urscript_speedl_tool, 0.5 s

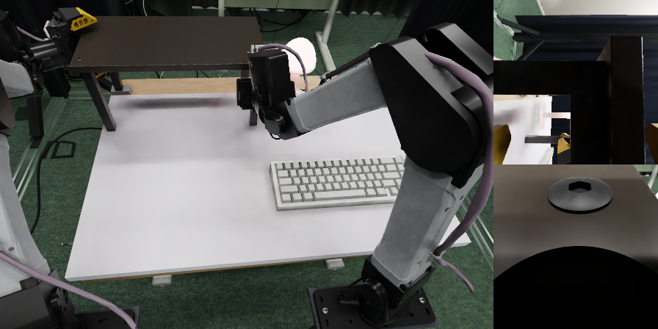R 52 438 565, -10 42 90, 99 0 11, 48. L -321 393 641, 80 0 59, -1 -100 3, 93. Camera 558, 5 79 61, 100 -6 0

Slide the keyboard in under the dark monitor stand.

speedl(in_tool([-0.044, 0.064, -0.125, 0.01, -0.24, 0.09]), a=5) # right
rq_move(121) # right
speedl(in_tool([-0.017, 0.023, -0.134, 0.02, 0.11, 0.05]), a=5) # left
rq_move(1) # left
